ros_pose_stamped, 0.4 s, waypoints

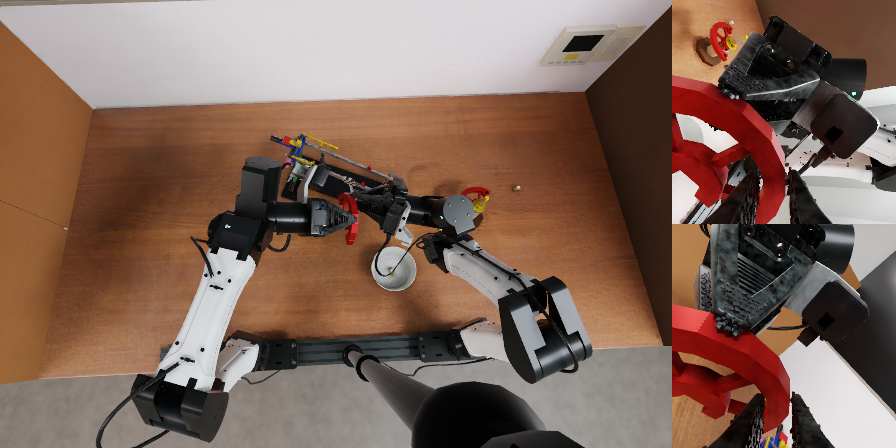R 287 4 312, 17 97 15, 65 -22 73, 13. L 241 18 326, 3 -95 -32, -29 -31 90, 14. Camera 29 56 949, 31 -2 -95, -5 -100 0
right_pose: {position: {x: 0.2867, y: 0.0039, z: 0.3116}, orientation: {x: -0.290, y: -0.585, z: -0.727, w: 0.213}}
right_gripper: {position: 0.0128}
left_pose: {position: {x: 0.2413, y: 0.0182, z: 0.3256}, orientation: {x: 0.804, y: -0.112, z: 0.100, w: 0.576}}
left_gripper: {position: 0.0137}

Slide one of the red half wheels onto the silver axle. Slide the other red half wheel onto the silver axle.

right_pose: {position: {x: 0.2866, y: 0.0023, z: 0.3125}, orientation: {x: -0.293, y: -0.584, z: -0.726, w: 0.216}}
right_gripper: {position: 0.0000}
left_pose: {position: {x: 0.2414, y: 0.0182, z: 0.3247}, orientation: {x: 0.802, y: -0.113, z: 0.095, w: 0.578}}
left_gripper: {position: 0.0230}
